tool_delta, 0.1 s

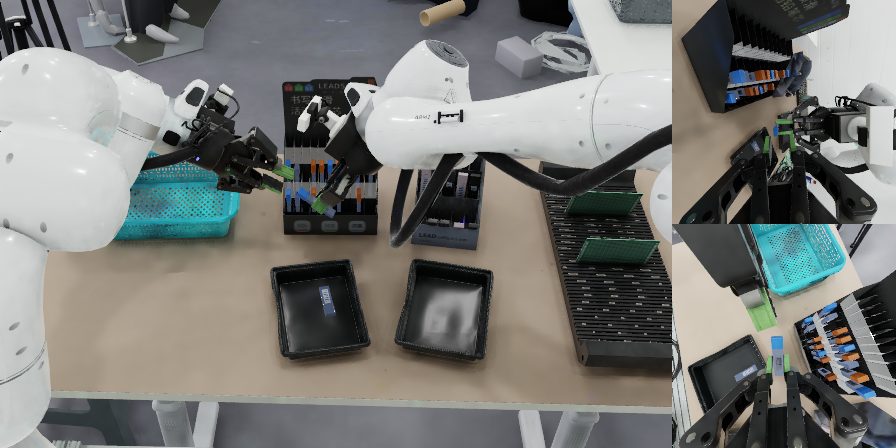R -22 836 970, -52 85 7, 26 8 96, 15. L -89 799 980, 85 52 1, 52 -85 -8, 27. Camera 968, 0 68 74, 100 0 0

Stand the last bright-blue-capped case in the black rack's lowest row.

R500500500500500500486 L500498505500500500499
